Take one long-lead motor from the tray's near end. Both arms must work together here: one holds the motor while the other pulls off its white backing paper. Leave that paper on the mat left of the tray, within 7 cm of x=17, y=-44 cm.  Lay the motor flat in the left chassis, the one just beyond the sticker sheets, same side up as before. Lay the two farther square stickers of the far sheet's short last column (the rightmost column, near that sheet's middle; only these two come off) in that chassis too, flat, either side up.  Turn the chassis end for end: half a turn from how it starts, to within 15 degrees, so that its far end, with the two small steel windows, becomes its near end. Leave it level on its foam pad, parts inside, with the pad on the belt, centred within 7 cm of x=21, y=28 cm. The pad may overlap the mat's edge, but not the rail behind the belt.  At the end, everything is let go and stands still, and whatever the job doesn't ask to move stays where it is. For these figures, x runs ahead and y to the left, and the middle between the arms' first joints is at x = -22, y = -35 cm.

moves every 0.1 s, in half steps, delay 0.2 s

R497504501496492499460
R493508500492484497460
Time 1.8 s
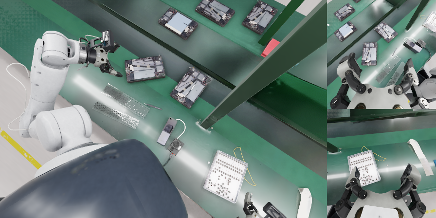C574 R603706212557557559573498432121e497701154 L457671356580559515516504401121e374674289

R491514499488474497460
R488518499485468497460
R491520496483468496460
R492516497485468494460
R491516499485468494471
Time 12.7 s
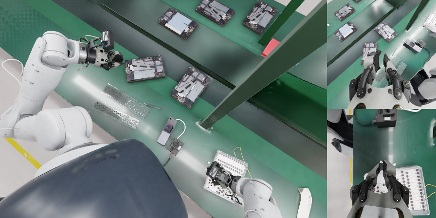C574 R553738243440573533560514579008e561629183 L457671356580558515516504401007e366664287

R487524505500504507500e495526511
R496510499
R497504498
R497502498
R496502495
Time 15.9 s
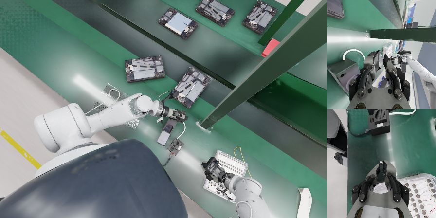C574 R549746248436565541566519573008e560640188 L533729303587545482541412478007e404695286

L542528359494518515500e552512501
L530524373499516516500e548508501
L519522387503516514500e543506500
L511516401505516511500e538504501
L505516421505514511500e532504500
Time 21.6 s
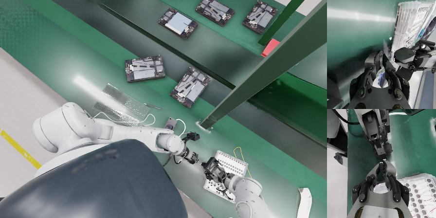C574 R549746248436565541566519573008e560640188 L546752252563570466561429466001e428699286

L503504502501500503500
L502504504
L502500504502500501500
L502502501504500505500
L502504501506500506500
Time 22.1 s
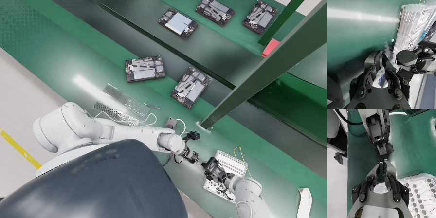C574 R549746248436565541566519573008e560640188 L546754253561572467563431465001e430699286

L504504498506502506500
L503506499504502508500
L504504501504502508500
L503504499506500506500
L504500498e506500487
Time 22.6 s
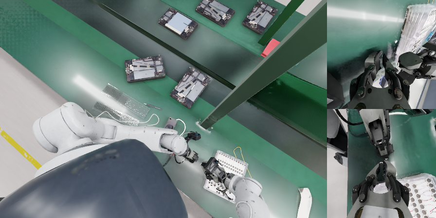C574 R549746248436565541566519573008e560640188 L546756254555578469568437463001e433699286

L502498497
hold
hold
hold
hold
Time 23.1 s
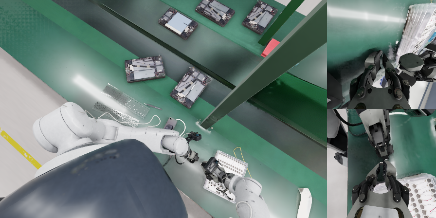C574 R549746248436565541566519573008e560639188 L546756253554579471569439462001e434699285

R496502499495508497500 L499498502500500500516
R493502500489516495500 L498496503500500500516
R488498497489520495500 L490490508500500500511
R491498496490520493500 L482484512
R488496492489518495500 L479482513
R493496496493514496500e499470502 L481482511
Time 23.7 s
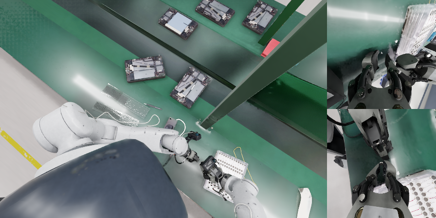C574 R548747248444571543575521563008e561635187 L545755254554579471569439462016e433699286

R496496499495510497500e499478504 L479484510
R495498497495506497500 L479482510e478500497
R494496501497506498500 L478482511e476500496
R496498499497508498500 L479482513
R498498499497508498500 L479482513
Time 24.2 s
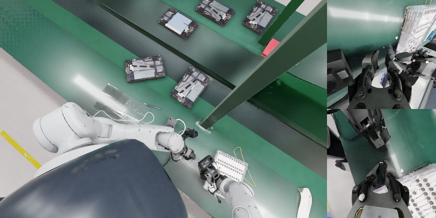C574 R546747247451575544582522554008e561630186 L540750257554579471569439461016e427699288

R497498498494508498500 L479482513
R498498499495508497500 L481482511
R496498499497506498500 L479482510
R496498499497506498500 L479480510e477500494
R497498501497508498500 L478482511e477500492
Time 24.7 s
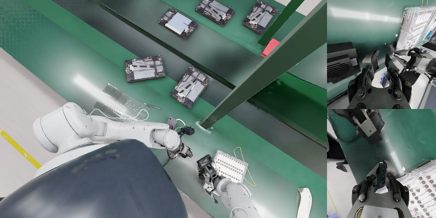C574 R545748247456578544586522547008e561627186 L535745260554579471569439461016e422698289

R496498499497508498500 L481482511
R496500499495508497500 L479482513
R496498499495508497500 L479480513
R494498501497506498500 L478480511
R496498499497506498500 L479482510e480498491
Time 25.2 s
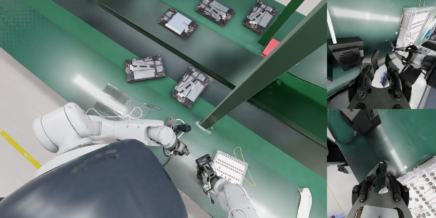C574 R544748246461581543589522539008e561625185 L530740263554579471569439461016e417698290

L488490507e488500482
R497498501498504499500 L489488505
R497500501497508498500 L483482508
R496498499495508497500 L479482513
R496498499495506497500 L479482513
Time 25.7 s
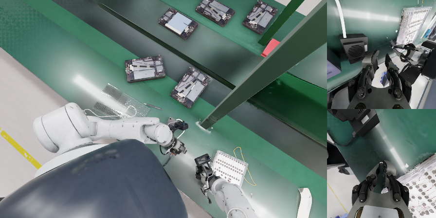C574 R544748246465583543592521534008e560624186 L526736265554579471569439461016e413697289

R494498501497506498500 L479482510e481498485
R494498501497508498500 L479482510e482498480
R494498501497508498500 L482480509
R494496501497508498500 L481480511
R490498500490516493500 L487488508
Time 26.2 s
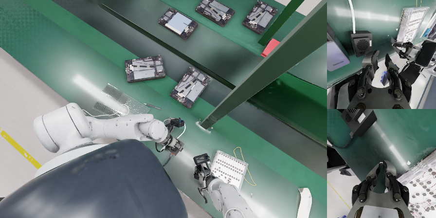C574 R543749245470586541594520526008e560622186 L521732268554579471569439461016e409696288

R484500499484526492500 L494496501e497502476
R477498499484528492500 L498500499e501504467
R478498497484526492500
R475498498484526492500
R477500499484528492500
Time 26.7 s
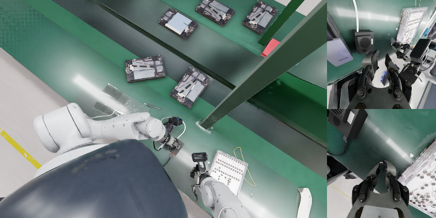C574 R541750244485592535599515504008e559620188 L519730269554579471569439461016e407696285

R477504499484526492500 Le504504466
R477506499486522493500 Le505504457
R478506500491516496500
R484508502496508499500
R490512500497504501500
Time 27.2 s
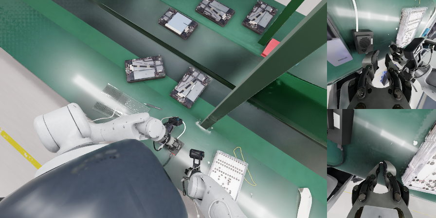C574 R538751242500597523597505478008e559621193 L519730269554579471569439462016e408697281

R494512501497504498500 Le506502458
R494510501 Le506502451
R494508501498504499500
R499508502
R497508505500502500500
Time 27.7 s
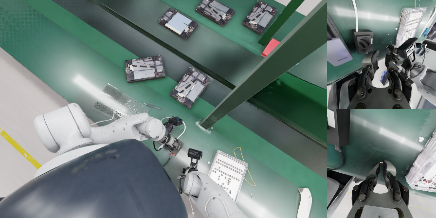C574 R536753242502598519596503474008e558624195 L519730269554579471569439462016e408697276

R498508503500504500500 Le506500470
R498508503 Le506500466
R496506502498502499500
R496506502498504499500
R496508502
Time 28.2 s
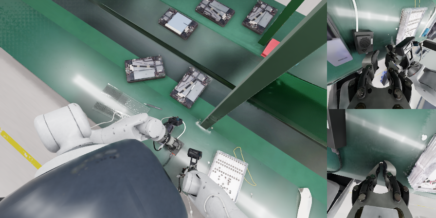C574 R536756242503598518596502471008e558626196 L519730269554579471569439462016e409697273

R499508502498502499500
R499508502 Le506500477
R496506502498504499500 Le506500477
R496504502
R497502505
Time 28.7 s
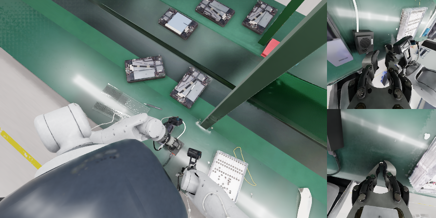C574 R535757241505599516595500469008e558628197 L519730269554579471569439461016e409697271

hold
hold
hold
hold
hold
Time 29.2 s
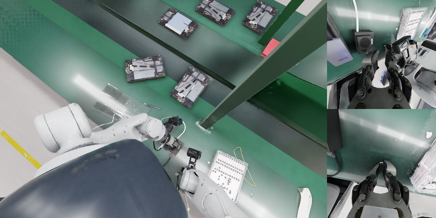C574 R535758242505599516595500468008e558629197 L519730269554579471569439462016e410697270

hold
hold
R500498500500500500514
R500496500500500500510
R500482500500500500505
R502466501
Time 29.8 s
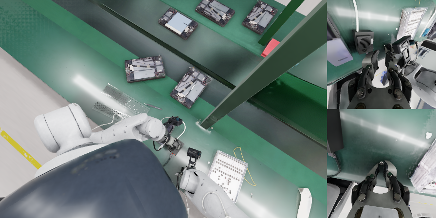C574 R535758242505599516595500468014e558628197 L519730269554579471569439462016e410697270

R513446480
R524434458
R530444441
R533460438
R529472443
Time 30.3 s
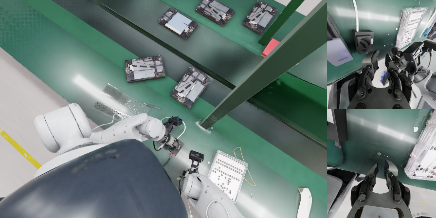C574 R537747237505599516595501468017e559619191 L519730269554579471569439462016e410697270

R529472443
R529470440
R528472444
R528472444
R529472443
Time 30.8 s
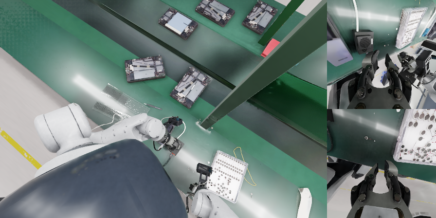C574 R543740222505599516595501468017e558608178 L519730269554579471569439462016e410697270

R527474446
R517482468
R512486475
R512486472
R513486470
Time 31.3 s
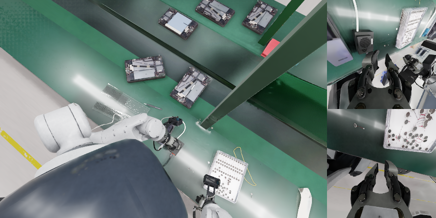C574 R549735211505599516595500468017e554601168 L519730269554579471569439462016e410697270

R510488478
R507490483
R506492485
R506494485
R505494486
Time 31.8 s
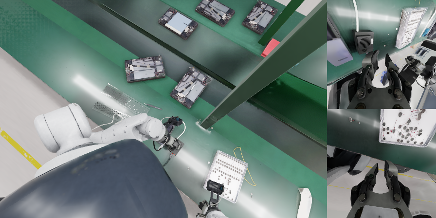C574 R551732206505599516595500468017e552597164 L519730269554579471569439462016e410697270

R505494486
R503494488
R503496492
hold
hold
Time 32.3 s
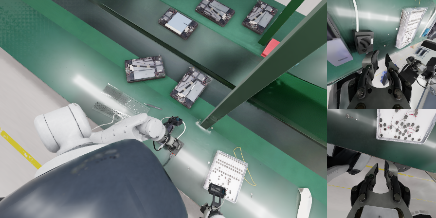C574 R552731203505599516595500468017e551595162 L519730269554579471569439462016e410697270

hold
L507502490501506498500e508502503
L524510461504520498500e529508510
L545518419508538498500e559514520
L556524388516554498500e586516527
L555532376524568500500e604510532
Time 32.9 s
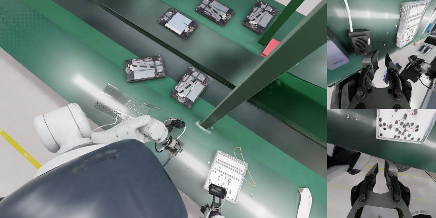C574 R553730203505599516595500467017e550595162 L522732263551580468564439453016e414697271

L545544381535576502500e617502538
L532556406545578501500e618492539
L521564444554576503500e615482537
L515564488560568504500e606474533
L516554523558556503500e589470529
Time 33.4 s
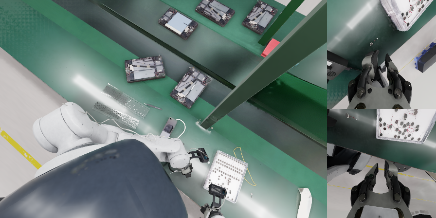C574 R552730203505599516595500467017e550595161 L532744236528591468520462410016e439698279

L516540537549540502500e568474522
L512524532530522501500e542482514
L507508514512508501500e518492505
L502502504
hold
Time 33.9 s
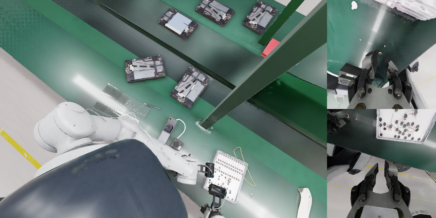C574 R552730203505599516595500467017e550595161 L535754241518598497485499401016e457693284

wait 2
L501504503
L502506504
L502508504
L501508503e510494517
L501508503e513492521
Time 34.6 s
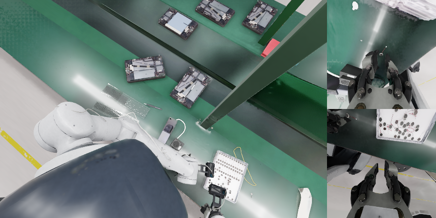C574 R552730203505599516595500467017e550595161 L535755241518598497484500401016e457693285

L503508509
L501508506
L498508503
L496508502e506494516
L494508501e508492520
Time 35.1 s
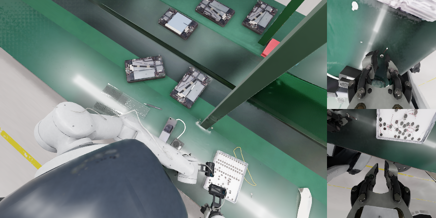C574 R552730203505599516595500467017e550595161 L536757242518598497484500401016e459692287

L497504508
L497504505
L498504503
L499504502e510492514
L497504501e512490518
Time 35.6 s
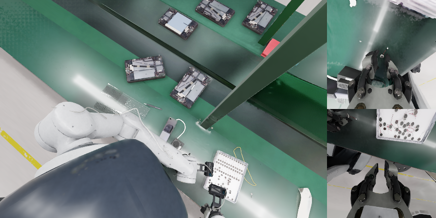C574 R552730203505599516595500467017e550595161 L535758242518598497484500401016e460691289

L500504507
L497504505
L500500500
hold
hold
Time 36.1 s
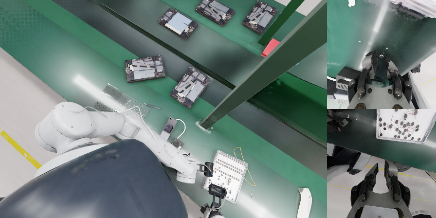C574 R552730203505599516595500467017e550595161 L535758242518598497484500401016e461690291

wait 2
L500500500500500500495
L500500500500500500495
L500500500500500500493
L500500500500500500494
L500500500500500500495
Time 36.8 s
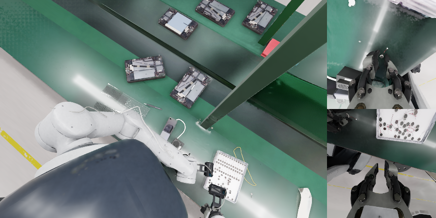C574 R552730203505599516595500467017e550595161 L535758242518598497484500401011e461690291

L500500500500500500495
L500500500500500500495
L500500500500500500495
L500500500500500500505
hold
hold
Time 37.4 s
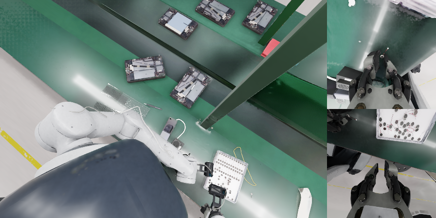C574 R552730203505599516595500467017e550595161 L535758242518598497484500401008e461690291

hold
L500494500
L500486500
L499464502498500499500
L496448507497498498500e512482539
L485428519491490496500e500480565
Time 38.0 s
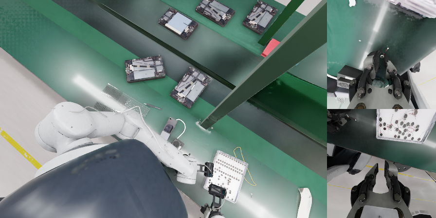C574 R552730203505599516595500467017e550595161 L534756241517598497484500401008e461689293

L472418534489488495500
L460422541482482495500
L454430543477478494500
L446436548476476496500e427488579
L446438548475476495500e424480577
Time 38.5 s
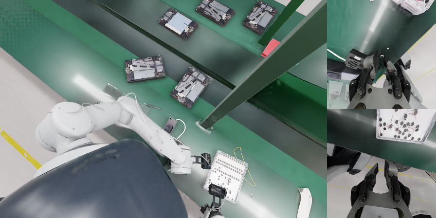C574 R552730203505599516595500467017e550595161 L527738248521597488496488401008e455687307

L450436553478476493500
L447436549477476494500
L447436546477476494500
L447438549477474494500e397474534
L468464529488486497500e440478525
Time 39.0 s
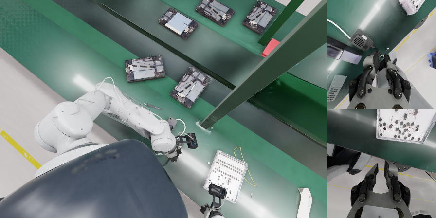C574 R552730203505599516595500467017e550595161 L513721259529591472516466407008e435684322

L490490515
hold
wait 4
L503504509e498500499
L513514531504498501500e494500501
L525528563510494500500e492498502
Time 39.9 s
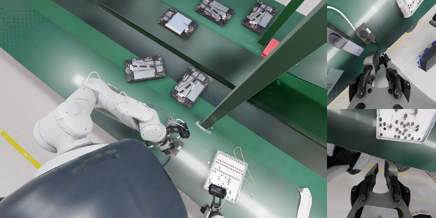C574 R552730203505599516595500467017e550595161 L508715264533589468523459412008e423681326

L533540597513492499500e485496504
L533550629516492501500e481494504
L527558656518490502500e478494504
L514562679519488503500e473492504
L494564699523488506500e472490505
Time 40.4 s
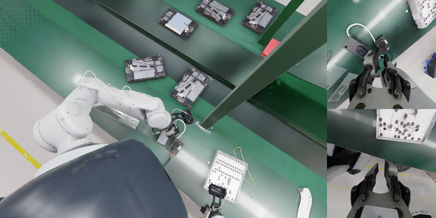C574 R552730203505599516595500467017e550595161 L515724286535591478526469409008e420680326

L472560708522490507500e472488505
L449558712519490511500e472488505
L425552707515490513500e473488504
L405546694513490513500e473486504
L392538678511490512500e473486504
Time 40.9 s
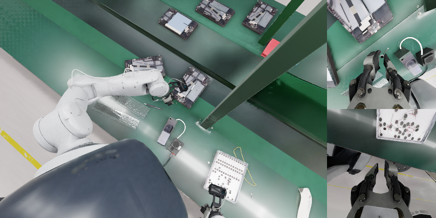C574 R552730203505599516595500467017e550595161 L510739337531595498532488406008e413677328

L384530653508492513500e475486505
L384524629505492513500e478486504
L393518604503494509500e482488502
L408512578502494508500e484492502
L429508555500494507500e489494502
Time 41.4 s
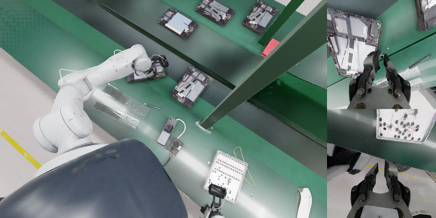C574 R552730203505599516595500467017e550595161 L482747377520598507537499407008e407674329

L457504531e494496501
L482502512e496498499
L496502502
hold
hold
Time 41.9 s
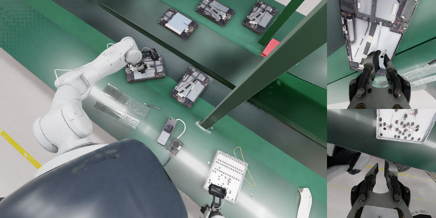C574 R552730203505599516595500467017e550595161 L470748387516598508539501408008e405673329

hold
L498504499
L499506497
L499510497
L499510497
L501510496e494488508
L501510496e493486510
